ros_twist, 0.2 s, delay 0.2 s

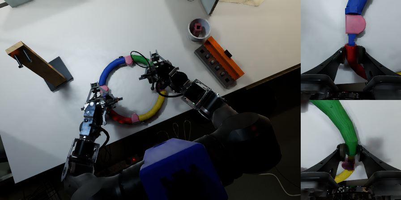R 312 -123 21, 18 -4 -98, -14 -99 1, 30. L 297 138 23, 26 -4 -96, -15 -99 0, 30. Camera 93 12 919, 14 -6 -99, -41 -91 0

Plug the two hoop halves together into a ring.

right_twist: {linear: {x: 0.010, y: 0.022, z: -0.001}, angular: {x: 0.00, y: 0.00, z: 0.00}}
right_gripper: {position: 0.000}
left_twist: {linear: {x: 0.000, y: 0.000, z: 0.000}, angular: {x: 0.00, y: 0.00, z: 0.00}}
left_gripper: {position: 0.000}
